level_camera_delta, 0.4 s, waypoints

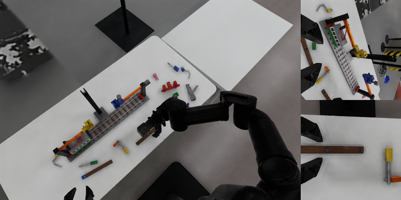R 3 1036 241, -22 96 -17, -65 -2 76, 35. L -265 783 -43, -11 56 82, 99 -1 13, 38. Camera 1053, 0 92 39, 100 0 0

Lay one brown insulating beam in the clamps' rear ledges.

R500505499500500500465 L500500500500500500501
